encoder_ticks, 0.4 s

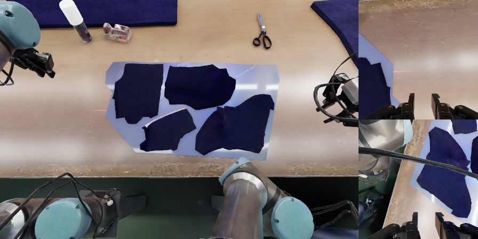R joints 44 -124 112 -77 -90 27, 263 -394 335, 0 0 -100, 96 28 0, 30. L joints 90 -95 104 -99 -90 5, 450 447 261, 0 0 -100, 9 100 0, 30. Camera 77 -2 756, 38 0 -93, -1 -100 0
2546,633,3318,1170,1024,2359,30,3077,969,3229,921,1026,2108,30

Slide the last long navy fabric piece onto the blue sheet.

2546,633,3318,1170,1024,2359,30,3217,981,3178,960,1026,2249,30
